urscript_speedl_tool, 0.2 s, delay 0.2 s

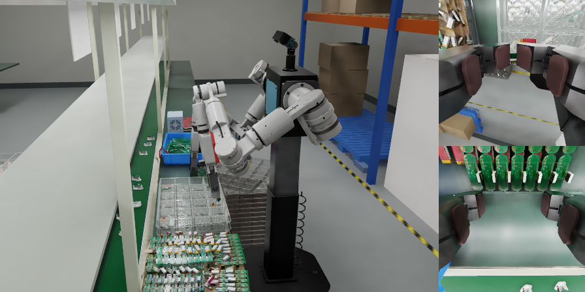R -161 938 2116, -10 100 -1, 6 -1 -100, 101. L -15 771 1475, 18 96 -22, -10 24 97, 15. Camera 955, 0 34 94, 100 0 0

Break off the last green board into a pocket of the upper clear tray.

speedl(in_tool([0.000, 0.000, 0.000, 0.00, 0.00, 0.00]), a=5) # right
rq_move(0) # right
speedl(in_tool([-0.002, 0.008, 0.074, -0.01, 0.00, -0.06]), a=5) # left
rq_move(218) # left
